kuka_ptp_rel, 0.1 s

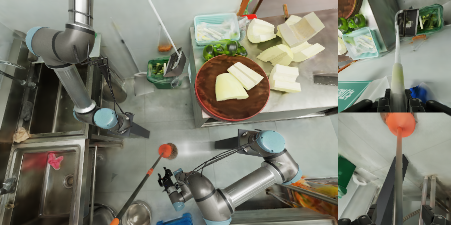R joints 216 -4 79 -178 -145 54, -313 135 -301, 59 59 -55, -80 53 -28, 75. L joints 83 -61 31 -88 -112 -9, 747 387 570, 39 -42 -82, 16 91 -39, 25. Camera -107 -1 984, 24 11 -97, 15 -99 -8

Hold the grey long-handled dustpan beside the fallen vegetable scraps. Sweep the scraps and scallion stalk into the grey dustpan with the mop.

R: GRIP(75.2)
L: GRIP(0.0)
